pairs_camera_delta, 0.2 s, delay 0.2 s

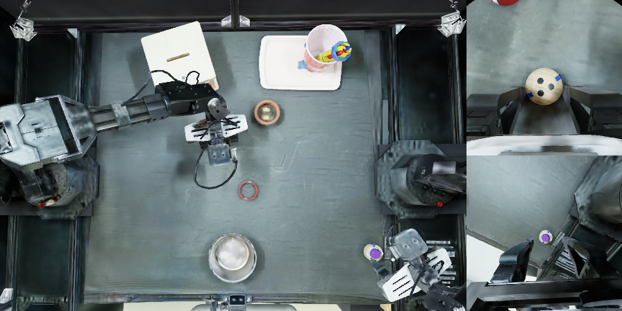R 359 230 729, -17 -16 97, 87 -49 7, 61. L -33 -24 840, 9 48 87, -98 19 -1, 40. Camera 849, -1 -8 -100

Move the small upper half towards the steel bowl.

R: position x=+4 y=+13 z=+28 rotation rx=+4.0 ry=-0.4 rz=+0.8 grip=+1 | L: position x=+1 y=-1 z=-2 rotation rx=+0.0 ry=+0.2 rz=-0.2 grip=-40
